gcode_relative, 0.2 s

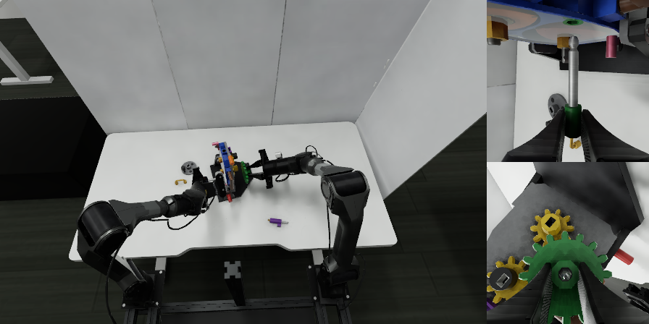R 372 -59 120, 19 85 -49, -78 -18 -60, 22. L 329 112 124, 71 0 -71, -70 -16 -70, 13. Camera -154 -43 970, 56 1 -83, -2 -100 -2

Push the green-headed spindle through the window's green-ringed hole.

T1 G91 G1 X0.0 Y0.0 Z0.0 A0.0 B0.0 C0.0 S0.0
T2 G91 G1 X1.9 Y-4.9 Z0.3 A0.0 B0.0 C0.0 S0.0
